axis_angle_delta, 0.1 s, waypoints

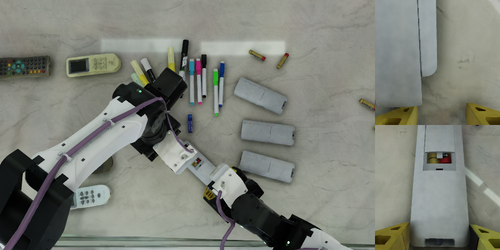R 185 -59 14, 52 53 -67, 72 -70 1, 44. L 273 70 14, -15 -11 -98, -73 69 4, 36. Camera 151 -1 847, 20 1 -98, 0 -100 -1

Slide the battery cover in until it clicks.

right position: 0.1 0.0 0.0; rotation: 0.53 0.25 -0.81 0.6; gripper: 3.5
left position: -1.3 -0.9 0.6; rotation: -0.44 -0.70 -0.57 0.4; gripper: 3.5
